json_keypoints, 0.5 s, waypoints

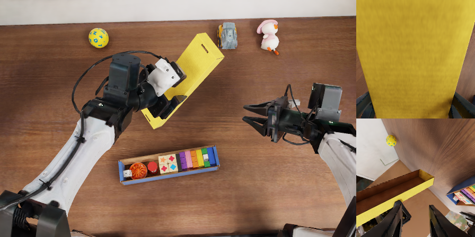R 328 -160 168, 41 82 -41, -70 -1 -72, 30. L 390 27 207, 49 -67 -56, -84 -54 -9, 73. Camera 33 30 896, 37 -1 -93, -3 -100 0
{"right": {"points": [279.0, -258.2, 216.5, 345.7, -160.1, 185.4, 311.1, -160.5, 149.8]}, "left": {"points": [331.1, 106.8, 274.1, 351.2, 1.6, 202.7, 429.1, 52.2, 210.9]}}

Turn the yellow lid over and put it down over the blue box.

{"right": {"points": [202.4, -270.4, 261.7, 274.3, -196.8, 195.0, 228.4, -184.2, 178.5]}, "left": {"points": [296.8, 116.2, 297.2, 300.2, 47.6, 189.4, 380.2, 79.5, 207.5]}}
